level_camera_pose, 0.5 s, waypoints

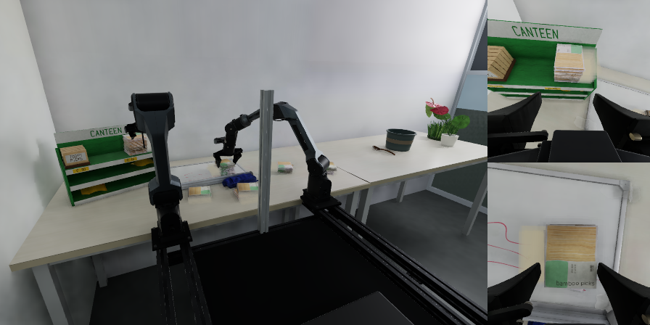R -88 463 1203, -16 95 28, 86 -1 51, 92. L -421 254 987, -51 63 59, 76 0 65, 87. Camera 519, 0 36 93, 100 -1 0
R478616551484595528586499551092 L395564497449563559576500565087

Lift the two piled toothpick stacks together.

R478621549484595527585500552092 L395564497449563559576500565088
